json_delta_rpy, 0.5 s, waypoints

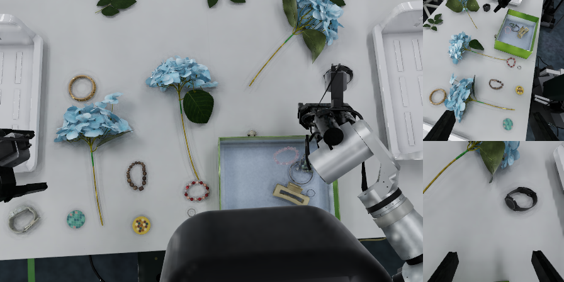R 405 -260 94, 56 -9 -82, -6 -100 7, 87. L 284 320 324, 14 -68 -72, -96 -27 7, 88. Camera 166 13 1055, 18 -1 -98, -6 -100 0

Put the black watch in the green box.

{"right": {"position": {"x": 79.7, "y": -67.8, "z": -31.3}, "rotation": {"roll": 4.4, "pitch": -0.6, "yaw": -8.4}, "grip": 1.00}}
